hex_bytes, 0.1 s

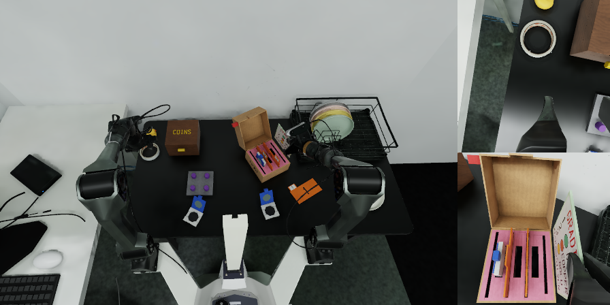R 240 880 581, -33 65 69, 88 -6 48, 3. L -348 865 540, -2 97 26, 98 -4 20, 51. Camera 1078, -1 86 51, 100 1 0

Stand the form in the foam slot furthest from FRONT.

7E17FD8178068017F8FFF800800800800800800806
